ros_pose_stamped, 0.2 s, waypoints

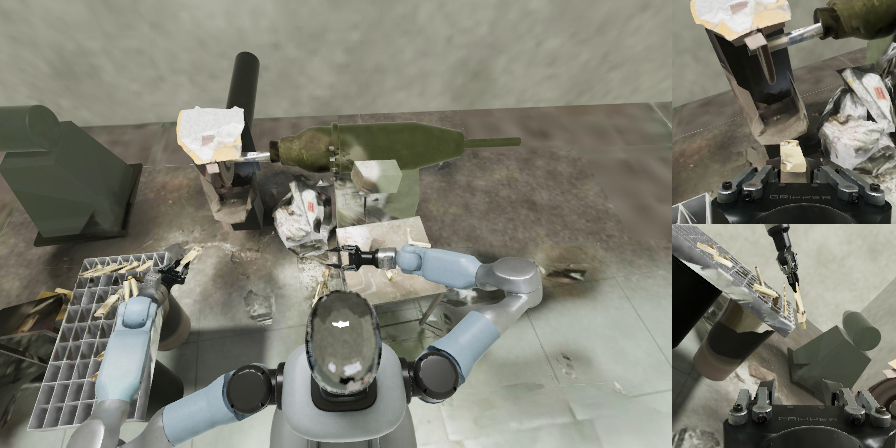R 464 25 205, 20 95 -24, 77 0 64, 49. L 477 540 210, 84 -12 -53, -27 -94 -22, 24. Camera -150 13 1352, 55 -2 -83, -5 -100 -1
right_pose: {position: {x: 0.4640, y: 0.0246, z: 0.2055}, orientation: {x: -0.398, y: -0.680, z: -0.584, w: 0.195}}
right_gripper: {position: 0.0490}
left_pose: {position: {x: 0.4771, y: 0.5402, z: 0.2096}, orientation: {x: -0.856, y: 0.174, z: -0.486, w: 0.030}}
left_gripper: {position: 0.0245}

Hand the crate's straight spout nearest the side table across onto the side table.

right_pose: {position: {x: 0.4641, y: 0.0247, z: 0.2057}, orientation: {x: -0.399, y: -0.680, z: -0.584, w: 0.194}}
right_gripper: {position: 0.0497}
left_pose: {position: {x: 0.4737, y: 0.4741, z: 0.2101}, orientation: {x: -0.813, y: 0.269, z: -0.515, w: 0.001}}
left_gripper: {position: 0.0000}
